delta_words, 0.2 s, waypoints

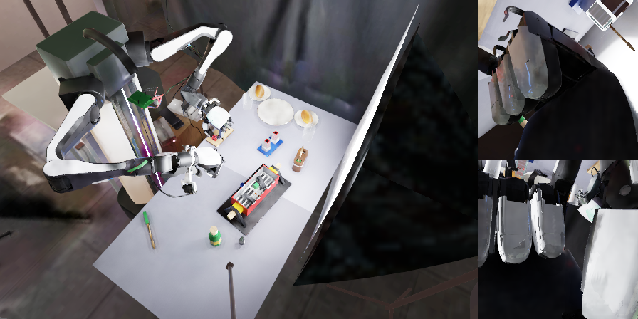R -134 1010 627, -21 91 36, -88 -2 -47, 21, tips 33 93 71, 35 46 76, 22 74 4, 40 70 -7, 51 71 -24. L -114 1135 901, -29 77 -58, 90 0 -44, 19, tips 36 -91 81, 36 -45 82, 20 -70 21, 33 -71 6, 48 -69 -7. Camera 1161, 0 83 56, 100 0 0

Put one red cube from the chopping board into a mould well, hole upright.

R tipaway 0 open 5t500500500i500501500 L right 10 up 37 away 3 tipaway 1 cw 4 close 18
